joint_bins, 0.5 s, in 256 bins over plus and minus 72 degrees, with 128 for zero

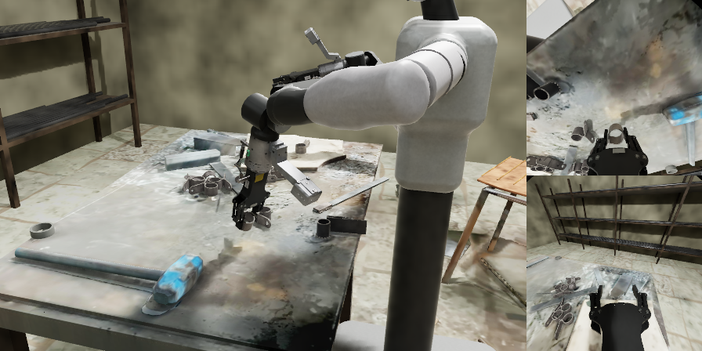R joints -3 11 34 -126 0 47 49, 470 -323 242, 94 25 -24, 26 -96 1, 70. L joints -98 78 114 -115 78 -58 -18, 368 291 67, 25 -12 -96, 46 89 1, 37. Camera 37 1234 565, 27 -89 -37, -96 -29 -1

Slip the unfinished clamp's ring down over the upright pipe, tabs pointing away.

128 128 128 128 128 128 128 255 125 115 131 124 33 155 46 0
